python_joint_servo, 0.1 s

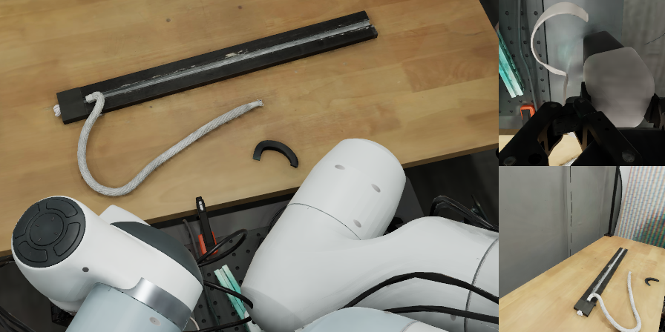R joints 45 -60 56 -172 53 116 50, 4 273 196, 0 1 -100, -2 100 1, 50. Camera -219 135 1057, 43 -9 -90, -20 -98 0
arm.servo_j([0.778, -1.041, 0.984, -3.010, 0.917, 2.024, 0.868])
arm.gripper.move(0.050)

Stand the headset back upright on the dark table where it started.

arm.servo_j([0.761, -1.033, 0.996, -2.995, 0.919, 2.037, 0.879])
arm.gripper.move(0.010)
